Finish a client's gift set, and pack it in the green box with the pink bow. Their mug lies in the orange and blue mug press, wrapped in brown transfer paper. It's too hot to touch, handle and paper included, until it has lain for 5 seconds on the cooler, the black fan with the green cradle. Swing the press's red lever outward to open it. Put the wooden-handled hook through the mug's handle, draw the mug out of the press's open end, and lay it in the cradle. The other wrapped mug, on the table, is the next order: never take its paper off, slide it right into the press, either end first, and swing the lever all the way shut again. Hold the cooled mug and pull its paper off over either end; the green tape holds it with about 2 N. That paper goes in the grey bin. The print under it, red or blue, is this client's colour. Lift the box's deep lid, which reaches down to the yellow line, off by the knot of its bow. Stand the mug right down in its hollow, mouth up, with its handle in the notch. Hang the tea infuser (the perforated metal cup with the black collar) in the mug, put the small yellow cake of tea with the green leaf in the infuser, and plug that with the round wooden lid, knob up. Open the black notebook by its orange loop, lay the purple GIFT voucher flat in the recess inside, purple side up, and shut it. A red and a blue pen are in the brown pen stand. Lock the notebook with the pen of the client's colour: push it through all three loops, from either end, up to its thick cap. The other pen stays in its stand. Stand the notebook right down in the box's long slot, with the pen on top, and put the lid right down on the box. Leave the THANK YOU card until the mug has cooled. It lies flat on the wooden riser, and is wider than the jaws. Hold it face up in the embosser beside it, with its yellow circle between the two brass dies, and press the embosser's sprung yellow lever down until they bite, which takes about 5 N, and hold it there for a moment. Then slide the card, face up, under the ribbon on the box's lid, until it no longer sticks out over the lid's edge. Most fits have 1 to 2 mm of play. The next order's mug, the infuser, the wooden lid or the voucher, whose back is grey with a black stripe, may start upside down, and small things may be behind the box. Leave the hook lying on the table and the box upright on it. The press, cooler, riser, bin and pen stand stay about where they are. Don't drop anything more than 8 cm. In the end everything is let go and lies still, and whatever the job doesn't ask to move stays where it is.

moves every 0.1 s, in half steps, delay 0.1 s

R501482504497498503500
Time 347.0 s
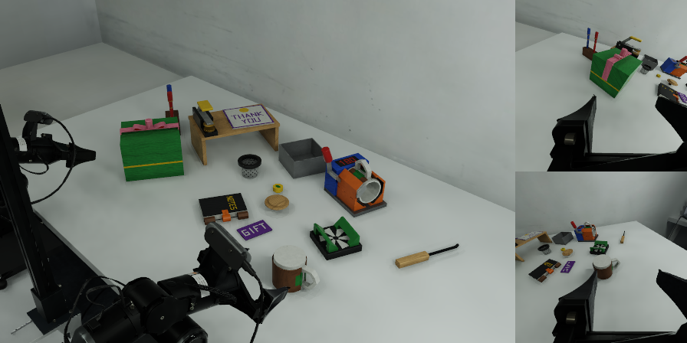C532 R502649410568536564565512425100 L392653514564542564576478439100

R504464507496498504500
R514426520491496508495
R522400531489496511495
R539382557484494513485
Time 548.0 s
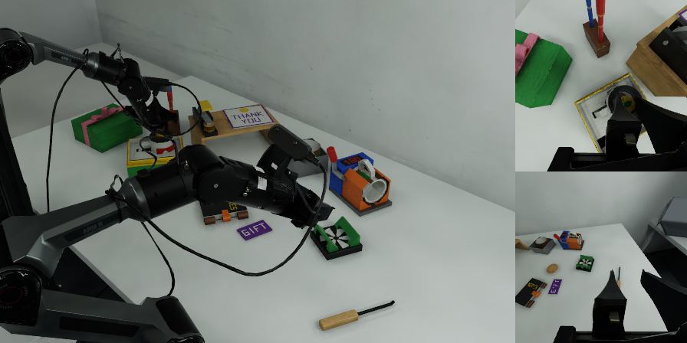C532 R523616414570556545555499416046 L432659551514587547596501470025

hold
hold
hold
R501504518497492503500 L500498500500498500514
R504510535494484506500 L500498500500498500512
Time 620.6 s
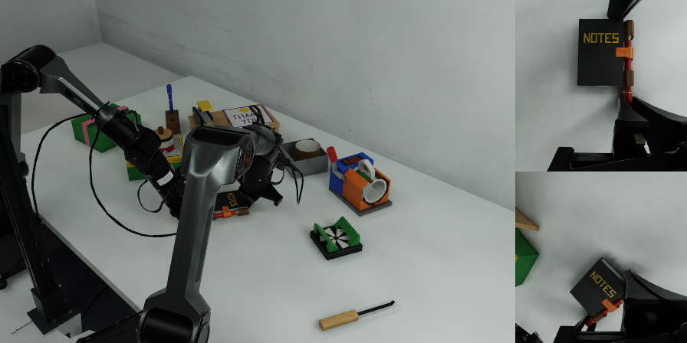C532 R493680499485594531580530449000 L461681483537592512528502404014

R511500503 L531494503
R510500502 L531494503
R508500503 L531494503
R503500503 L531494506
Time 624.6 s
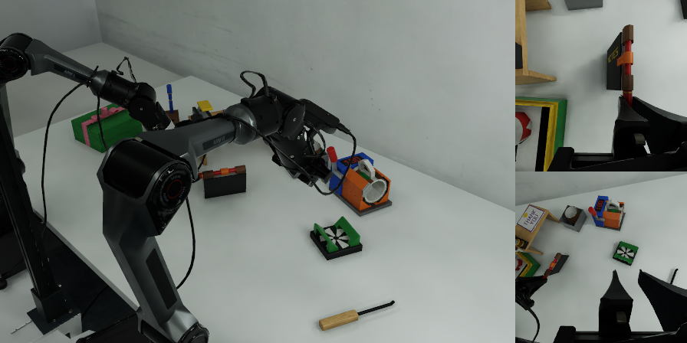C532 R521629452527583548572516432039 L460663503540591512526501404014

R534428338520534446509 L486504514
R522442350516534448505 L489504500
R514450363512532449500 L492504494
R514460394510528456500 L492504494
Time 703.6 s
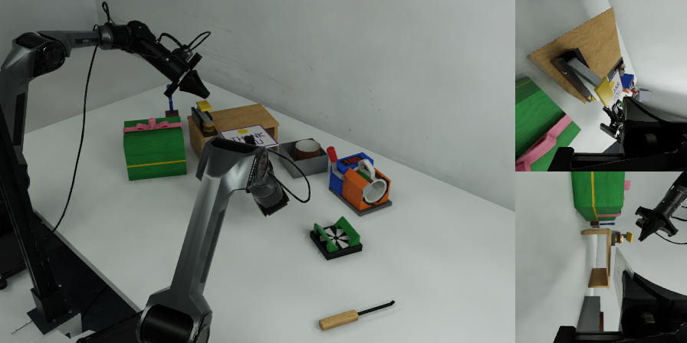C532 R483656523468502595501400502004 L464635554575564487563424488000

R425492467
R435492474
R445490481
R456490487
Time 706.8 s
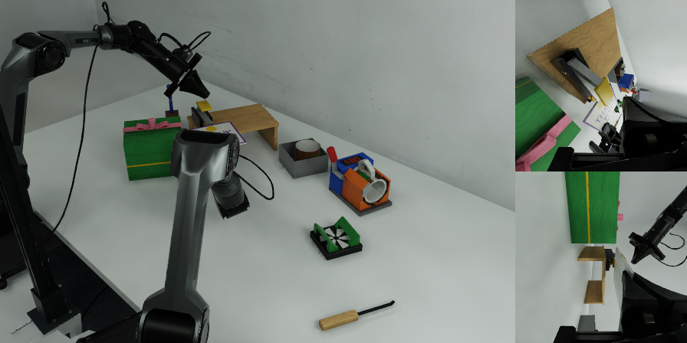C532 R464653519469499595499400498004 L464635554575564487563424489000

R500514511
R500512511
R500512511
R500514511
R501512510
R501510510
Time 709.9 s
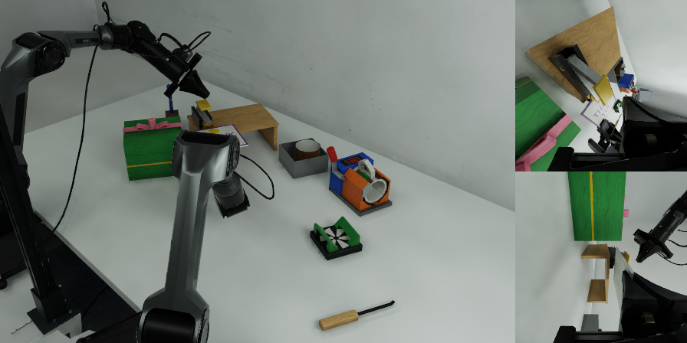C532 R465655521471501596500400501004 L464635554575564487563424489000

R524498493501504501497
R518498493
R510498493
R507498493
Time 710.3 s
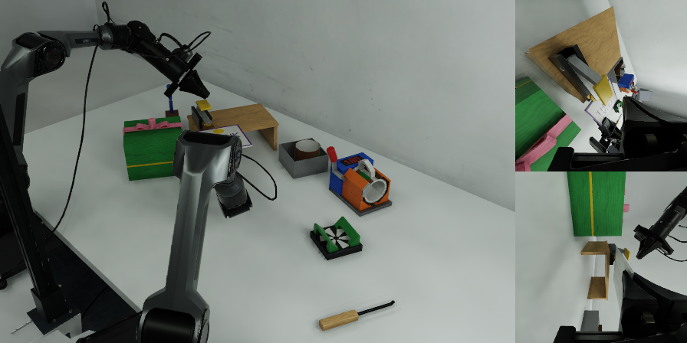C532 R468655521472501596500400501004 L464635554575564487563424489000

R507498493
R504498493
R501498493
R497498494
R497498497
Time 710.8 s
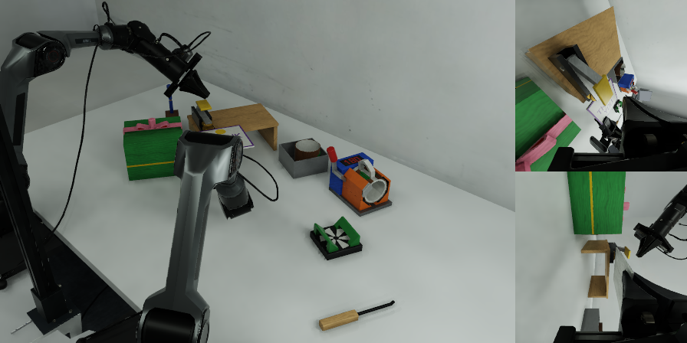C532 R469655521473501596500400501004 L464635554575564487563424489000

R499496499
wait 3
R499496501
R499496504
R499496504
R499496504
R500496503
R499496504
R499496504
R500496503
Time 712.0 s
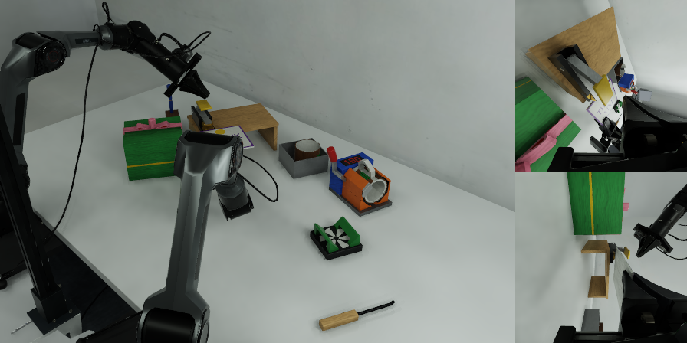C532 R468655521473500596501400500004 L464635554575564487563424489000

hold
hold
hold
R493500501
R487500501500496500497
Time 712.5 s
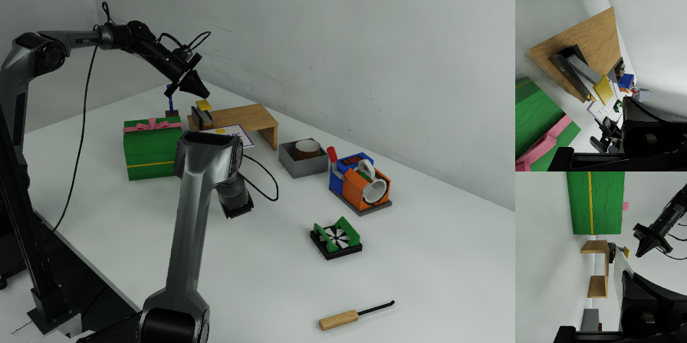C532 R469655521473500596500400500004 L464635554575564487563424489000

R484498501
R480498500
R477500500500496500497
R477502500
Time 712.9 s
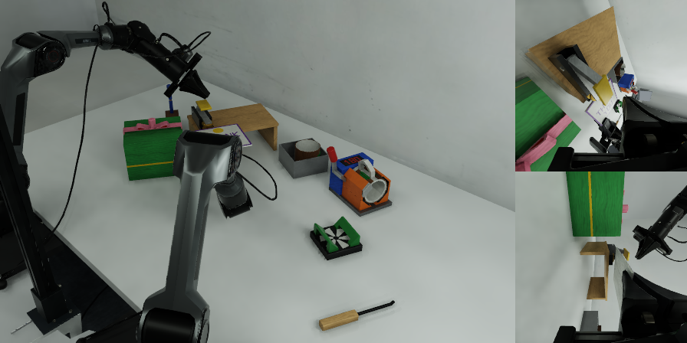C532 R467655521472500596500400500004 L464635554575564487563424489000

R482500498500496500497
R482500498
R482502498500496500497
R479502498
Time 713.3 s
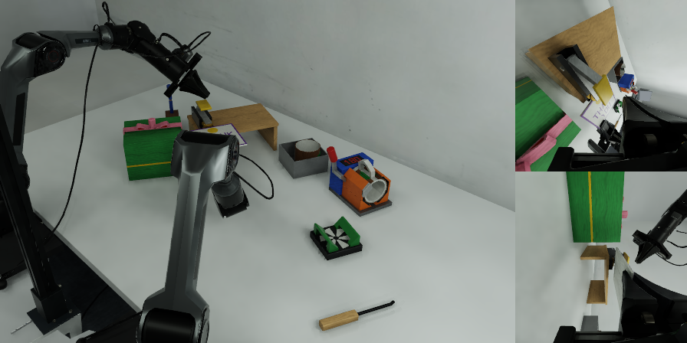C532 R464655521470500595500400500004 L464635554575564487563424489000

R484500498
R490500498
R496502499
hold
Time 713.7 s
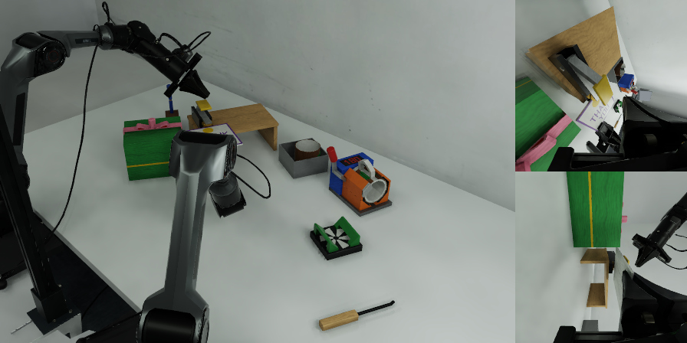C532 R462655521468500595500400500004 L464635554575564487563424488000

hold
R497502503 L499506501
R497504508 L497512503
R497504511 L497516503
R498506513 L496520501
R498510513 L494522503497500500500
R498510516 L494524506
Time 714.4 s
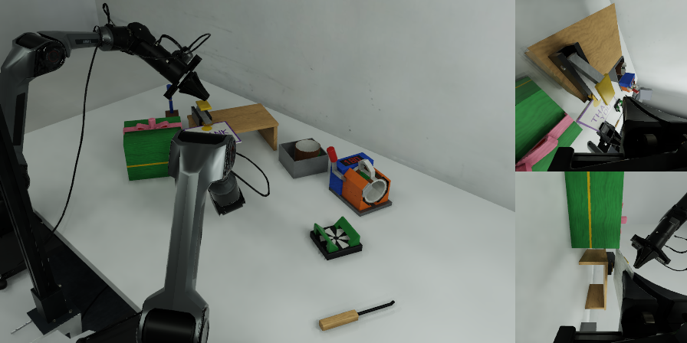C532 R461654523468500595499400500004 L464636553575564486563424488000

R498508516499504501497 L496524507
R498508516 L494524508499500501500
R498508513 L496518510
R500508514 L497512508
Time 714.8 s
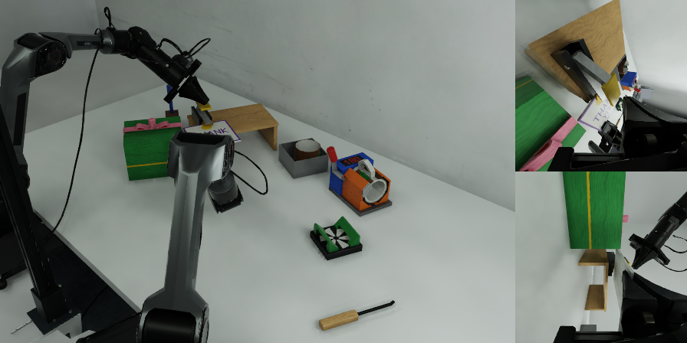C532 R460654525469500595499400500004 L464639553575565485563424488000

R500508514 L499506507
R498508516499504501497 L497504506
R497508514 L497504506
R497508514 L497504506
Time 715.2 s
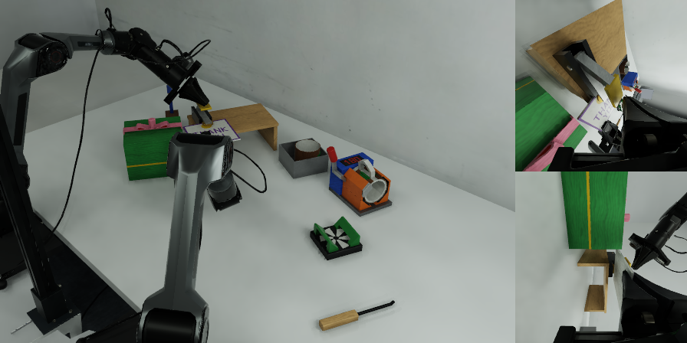C532 R460654527469500595499400500004 L463640553575565484564424488000

R500508508 L497504506
R501508507 L499504504
R501508504
R503508503
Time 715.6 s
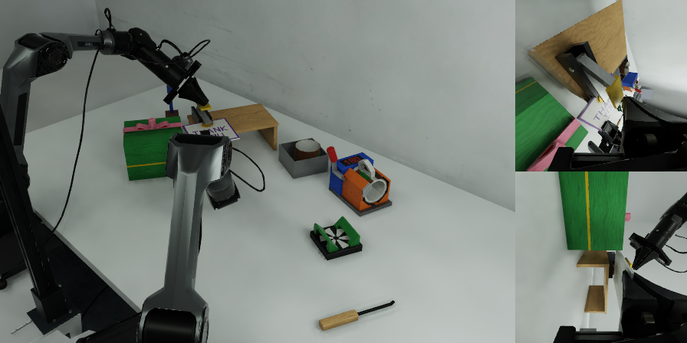C532 R459654528470500595499400500004 L463640554575565485564424488000

R503508503
R501508501
R501508501
R501506501
hold
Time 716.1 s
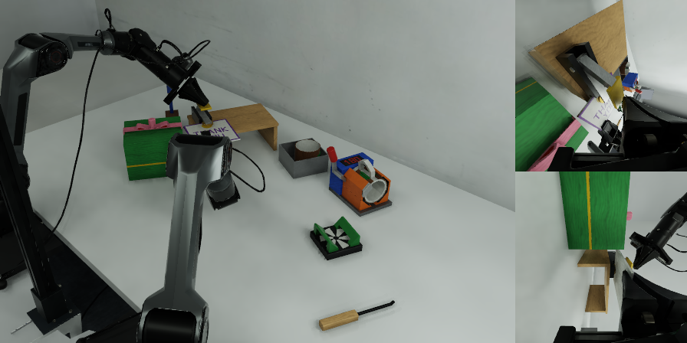C532 R460655528471501596500400500004 L463640554575565485564424488000

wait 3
R501500501
R504500501
hold
hold
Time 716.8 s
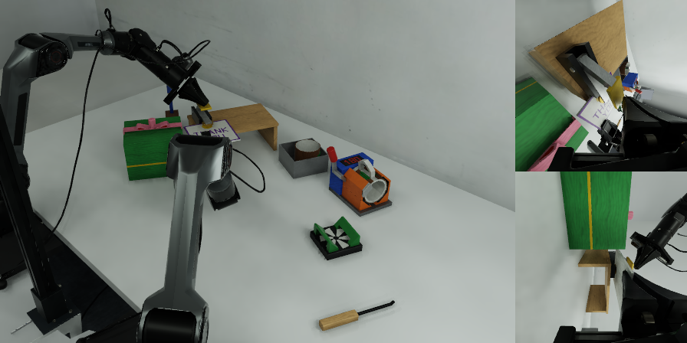C532 R460655528471501596500400500004 L463640554575565485564424488000

L500504503
L499508507500498500500
L499514507
L499516507
L500516503
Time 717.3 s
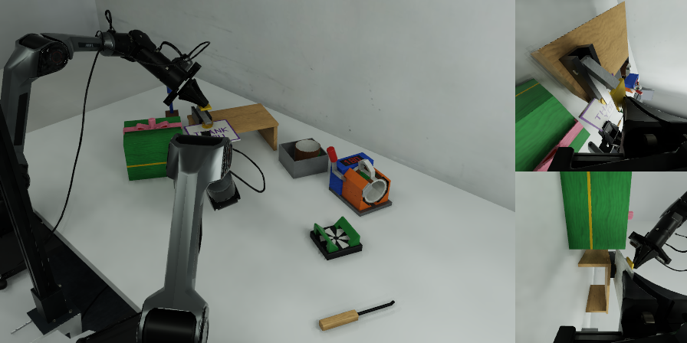C532 R460655528471500596500400500004 L463641555575565486564424489000

L500520503
L497530500499500504500
L493538499499500507500
L490546498496500510500
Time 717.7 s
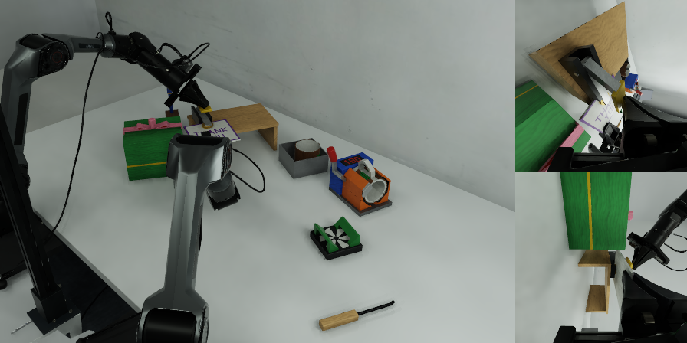C532 R460655528471500596500400500004 L463642555576564486563423488000

L487556496494500511500
L484564496493500515500
L483574494493502518500
L483572494493502518500
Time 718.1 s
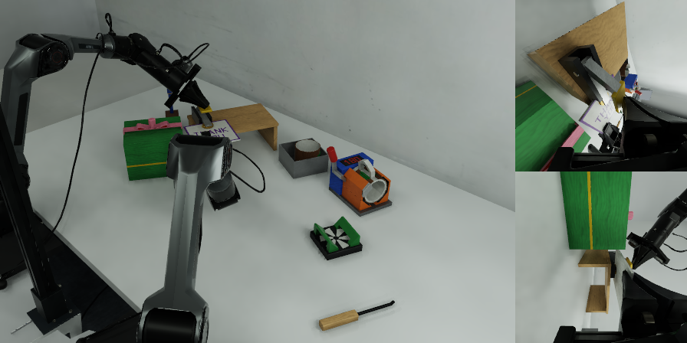C532 R460655528471500596500400500004 L463642555576563486562422489000

L483570494491502517500
L483570494491502517500
L483570494493502518500
L483570494493502518500
L483570494491502517500
L483570494491502517500
L483570494493502518500
L483570494493502518500
L483570494491502517500
L483570494491502517500
L483570494493502518500
L483570494493502518500
L500500500500500500500
hold
L497510500
L497510500
L494520500500500506500
L492530500500500508500
L489546497498502513500
L484560496496502516500
L482574493494504520500
L477590491491504523500
L476600490490504524500
L472610488488504528500
L472608488488504528500
L473606490490504527500
L473606490490504527500
L472606491490504527500
L473604493490504527500
L473604493490504527500
L472604491490504527500
L472606491490504527500
L473606490490504527500
L473606490490504527500
L472606491490504527500
L472606491490504527500
L473604493490504527500
L473604493490504527500
L472604491490504527500
L473606490488504525500
L476590493490504524500
L480574494493502521500
L484554496494502517500
L489532497497502511500
L492510500500500508500
L497488500500500506500
L496476501
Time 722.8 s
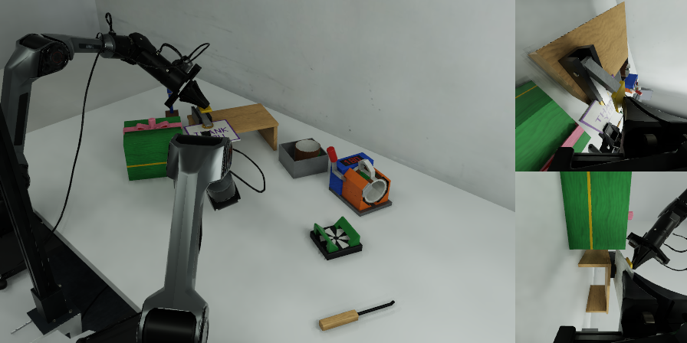C532 R460655528470500596500400500004 L463642555576564486563423489000

L494466497
L494476494
L496484493
L496486493
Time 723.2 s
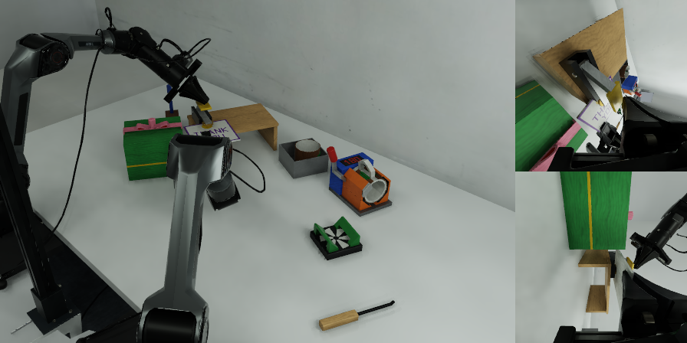C532 R460655528470500596500400500004 L463640556575565487564424490000

L497488494
L497488494
L497488494
L497490494
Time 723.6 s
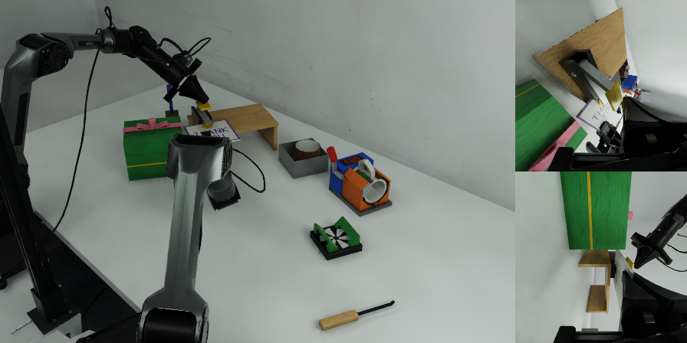C532 R460655528470500596500400500004 L463639556574566487565424490000

L499492496
L500494497
L500494497
L500498500
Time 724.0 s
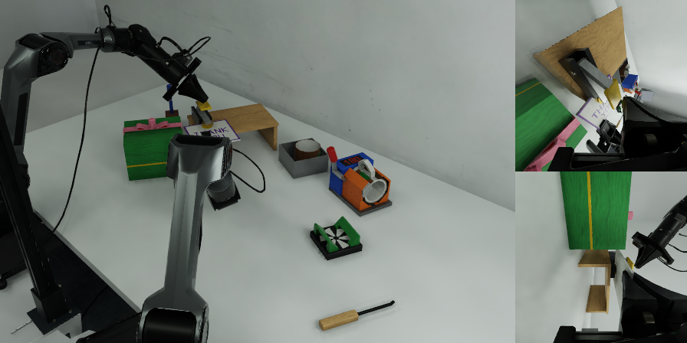C532 R460655528470500596500400500004 L463638555574566486565425489000

hold
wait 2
R503498494 L500484500
R507496487 L500468500
R510496482 L492456497504500501500
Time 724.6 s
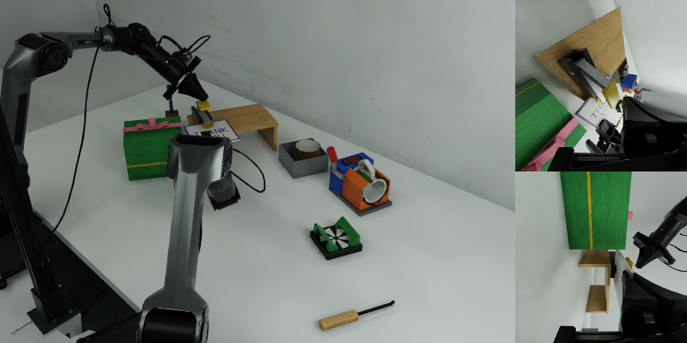C532 R460655528470500595500400500004 L463637556574566486565425489000

R512496478 L483450497507498501500
R513496476 L456452495520494509514
R513496476 L432456496531492512509
R513494476 L395464493544490519514
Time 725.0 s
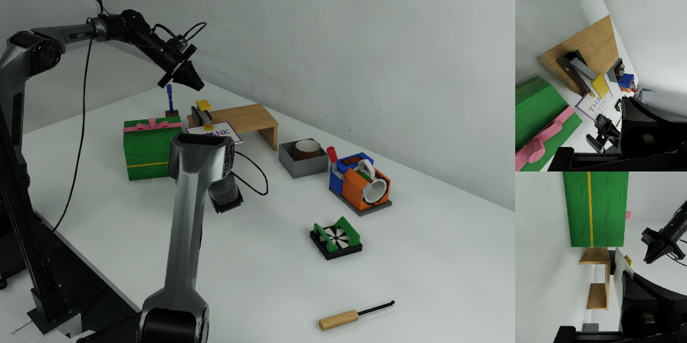C532 R461655525470500595500400500004 L459628554573568491566427484007

R513494476 L373472493555486522509
R513496476 L359478493563486525515
R512496475 L354480491568488526511
R512490472 L354486486569490528516
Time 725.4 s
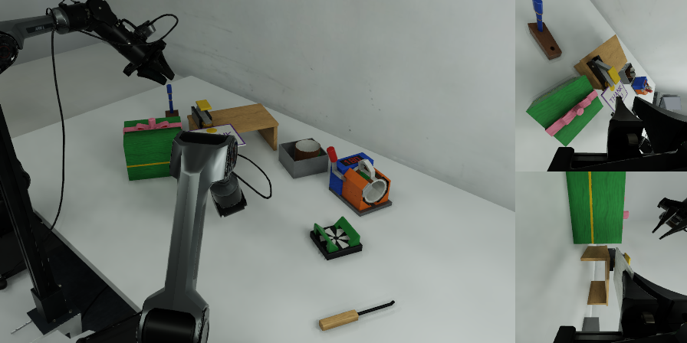C532 R464655522470500596500400501004 L438621550564575516576443469025

R512484469 L353488481568492529511
R505476473500504497497 L355494477569492530517
R499468476 L356496476569494530512
R492466477499506499497 L373500476566494528506
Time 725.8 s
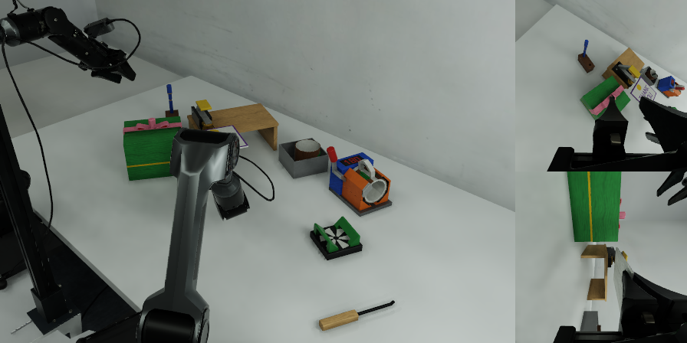C532 R465653518471501596500400501004 L413619544550573546584470455046

R488468479497508500497 L389502477560496528500
R471476478496508499497 L418504485546498522500
R456480475496510499497 L442504492537498517500
R445488475494510500497 L472502500523500509500
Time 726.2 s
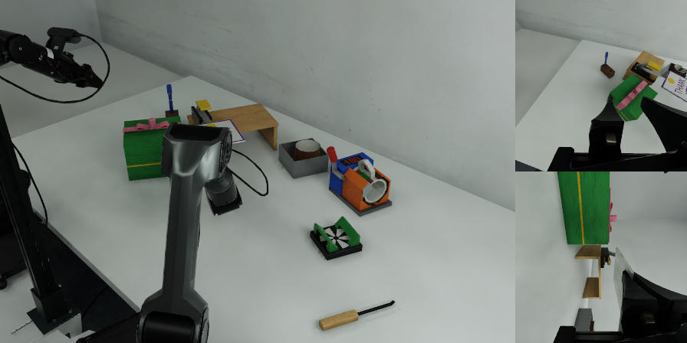C532 R462648514474501596499400501004 L395619539540562567587496452049

R441492477494512500497 L487500504513500504500
R441498480494512500497 L499498507507500501500
R442500481494512500497 L503500506
R444502482496512499497 L503500506
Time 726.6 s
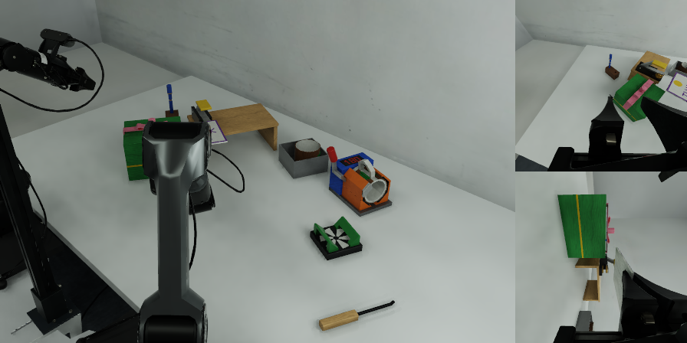C532 R451646511478502598499400502004 L392619539537559571588503452049

R444502482496512499497 L503500506
R444504485496512499497 L504500504
R444504485494510500497 L503500503
R442508487494508500497
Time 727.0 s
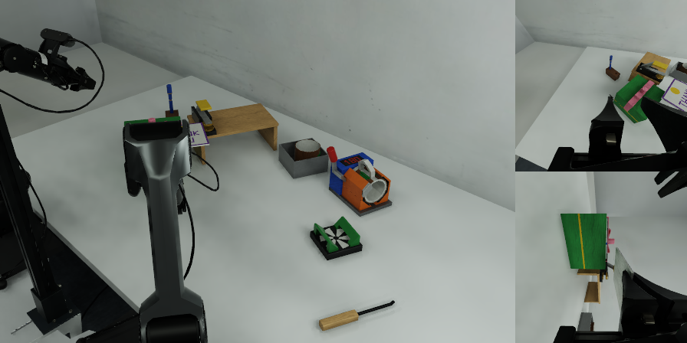C532 R441646509483503599499400503004 L392619539538558572588503452049

R438512488494508500497
R444512491497506500497
R451514495
R458518497
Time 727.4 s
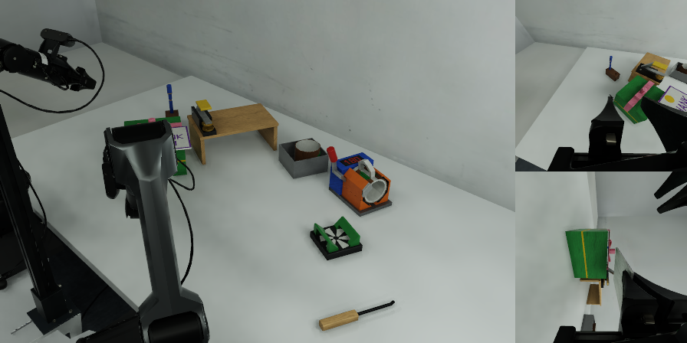C532 R431647507486505599499400505004 L392619539538558572588503452049

R462514498
R475508500
R489504500
R497500500
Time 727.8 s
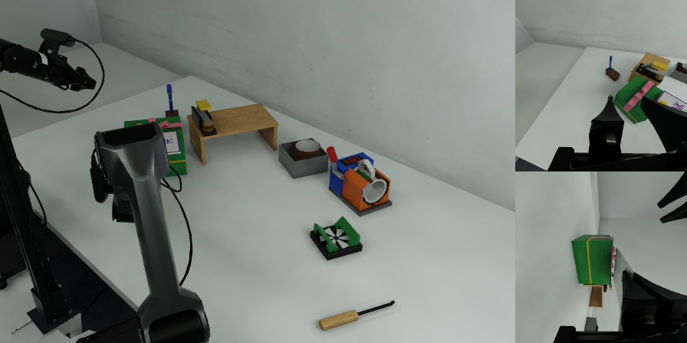C532 R426650506487506599498400506004 L392619539538558572588503452049

hold
hold
hold
hold
hold
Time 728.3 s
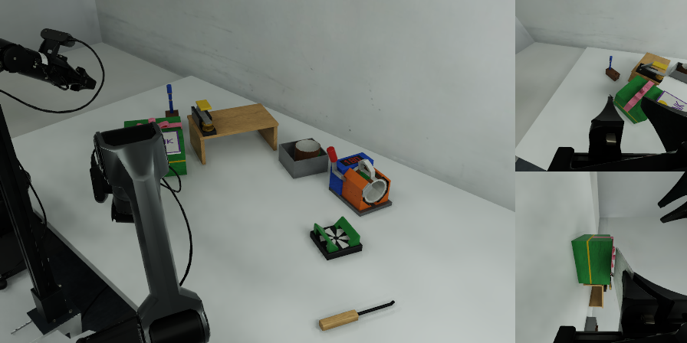C532 R426650506487505599498400505004 L392619539538558572588503452049

hold
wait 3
R496508504497500500497
R494514506
R494518508494500500497
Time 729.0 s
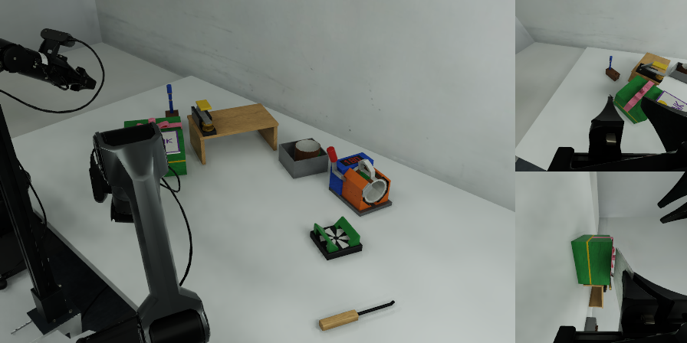C532 R425650507487505599498400505004 L392619539538558572588503452049

R494520508
R497518508
R497518508
R497518508
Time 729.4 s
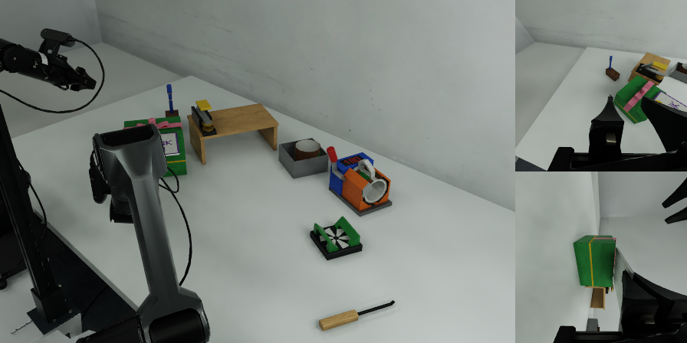C532 R424652508488506599498400506004 L392619539538558572588503452049

R497516508
R498512510
R500512511
R500512511
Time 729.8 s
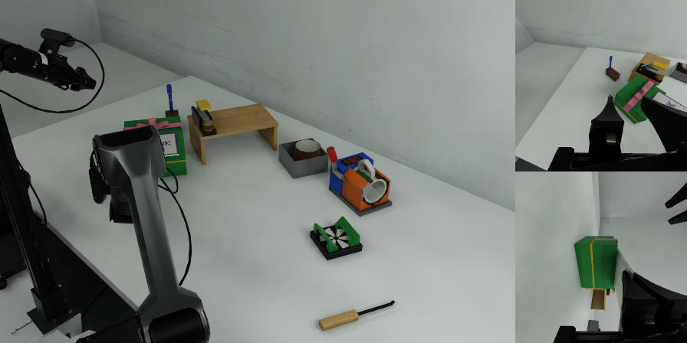C532 R424653510488506599499400506004 L392619539538558572588503452049

R500512511
R500510511
R500512511
R501512513
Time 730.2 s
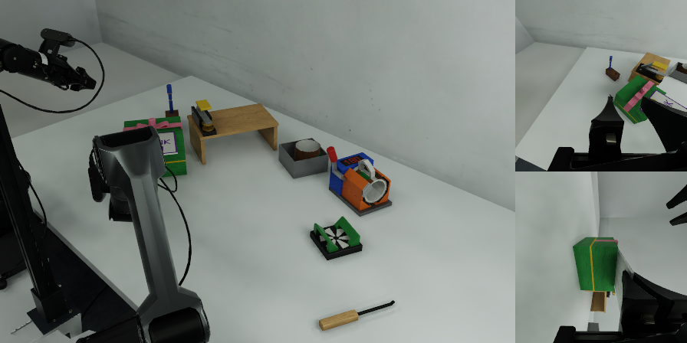C532 R423653511487505599499400505004 L392619539538558572588503452049

R501510513
R501510513
R503512511
R504512513
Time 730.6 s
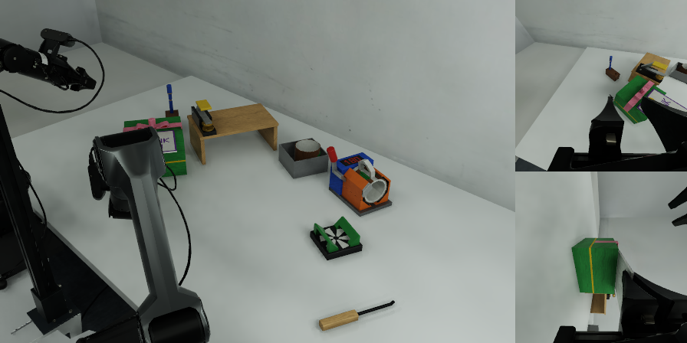C532 R422653513487506599499400505004 L392619539538558572588503452049

R504512513
R503510514
R501512513
R501510513
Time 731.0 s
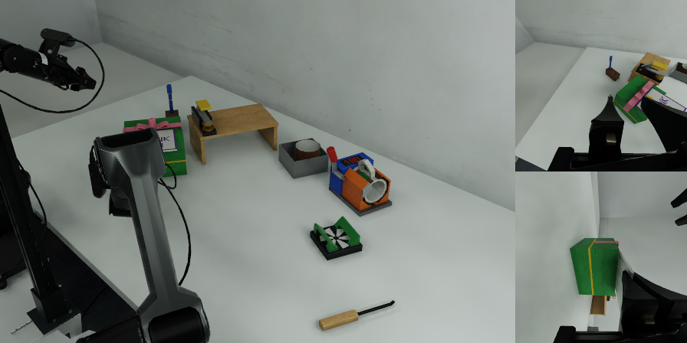C532 R422653515487505599499400505004 L392619539538558572588503452049

R503512511
R503510511
R501510513
R501510513
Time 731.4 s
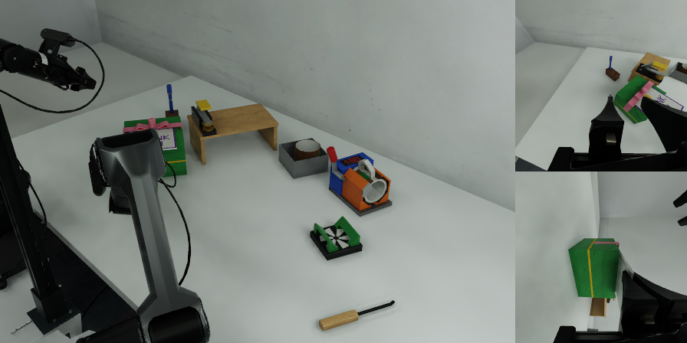C532 R421653517487506599499400505004 L392619539538558572588503452049

R503510514
R504512510
R506512506
R504512501
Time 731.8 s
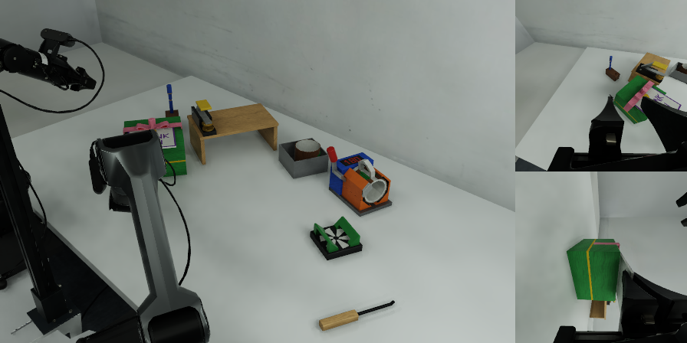C532 R421653519487506599499400506004 L392619539538558572588503452049

R504512501
R504510501
R504510501
R506510500
R506510500
R503510500
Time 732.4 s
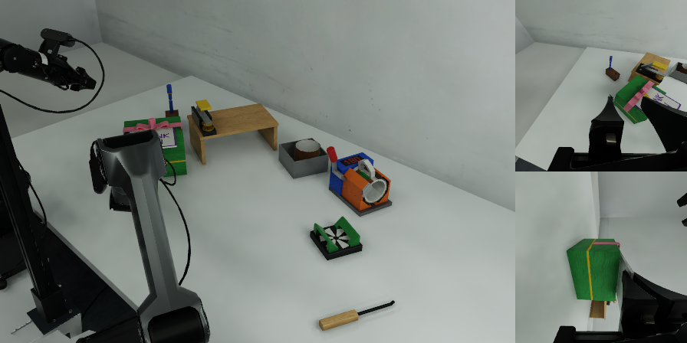C532 R421653519487506599499400506004 L392619539538558572588503452049

R503510500
R501508499
R501508499
R501508499
R501508499
R501508499
R501506499
R501504499
R501506499
R501504499
R501504499
R501504499
R501504499
R501504499
R501504499
R501504499
hold
R501504504503500500497
R503504511
R503502517504500501497
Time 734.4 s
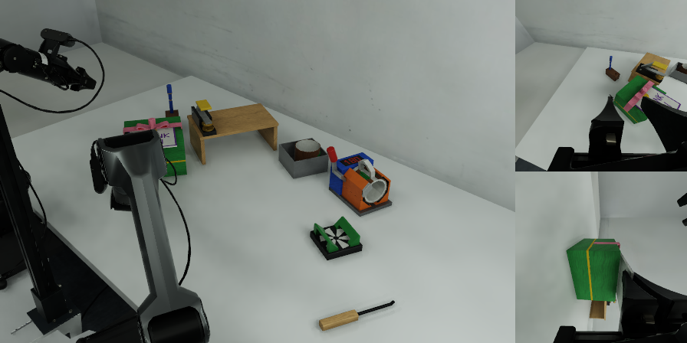C532 R421653519487506599499400506004 L392619539538558572588503452049

R503504523
R500504523506500500497
R497502523506500500497
R496502521
